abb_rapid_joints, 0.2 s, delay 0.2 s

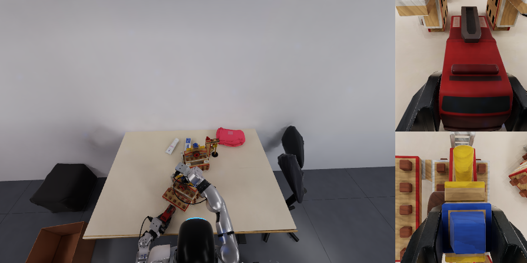R joints -117 -11 64 58 47 69 48, 366 73 167, 24 44 -86, 88 -48 0, 31. L joints 25 23 13 -26 -18 4 -36, 203 167 34, 84 -48 -27, -50 -86 -2, 42. Camera -61 -8 1004, 70 1 -72, 2 -100 1
T_ROB_R: MoveAbsJ [-116.7,-10.6,63.8,58.4,46.6,69.4,48.3], vmax, fine, tool0;
T_ROB_R: g_MoveTo 31.2;
T_ROB_L: MoveAbsJ [25.5,22.5,12.6,-26.1,-17.8,4.1,-36.4], vmax, fine, tool0;
T_ROB_L: g_MoveTo 42.1;

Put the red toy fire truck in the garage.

T_ROB_R: MoveAbsJ [-116.6,-10.7,63.1,57.9,47.0,69.5,47.9], vmax, fine, tool0;
T_ROB_R: g_MoveTo 0.0;
T_ROB_L: MoveAbsJ [15.9,21.3,5.7,-26.3,-13.7,14.1,-29.7], vmax, fine, tool0;
T_ROB_L: g_MoveTo 0.0;
